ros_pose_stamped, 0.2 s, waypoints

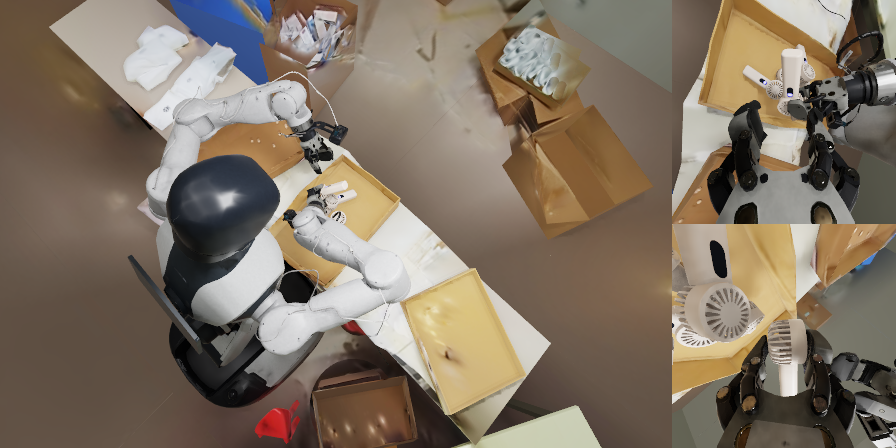R 373 56 148, 56 48 -68, 10 77 63, 48. L 426 93 247, -7 -65 -76, -84 -38 40, 59. Camera 72 -350 1423, 20 21 -96, 73 -68 0
right_pose: {position: {x: 0.3730, y: 0.0564, z: 0.1480}, orientation: {x: 0.145, y: 0.904, z: 0.307, w: 0.259}}
right_gripper: {position: 0.0483}
left_pose: {position: {x: 0.4257, y: 0.0925, z: 0.2472}, orientation: {x: 0.819, y: -0.457, z: 0.136, w: 0.320}}
left_gripper: {position: 0.0590}

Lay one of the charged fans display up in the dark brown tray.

right_pose: {position: {x: 0.3714, y: 0.0608, z: 0.1486}, orientation: {x: 0.115, y: 0.904, z: 0.315, w: 0.267}}
right_gripper: {position: 0.0298}
left_pose: {position: {x: 0.4254, y: 0.0849, z: 0.2471}, orientation: {x: 0.817, y: -0.461, z: 0.126, w: 0.322}}
left_gripper: {position: 0.0585}
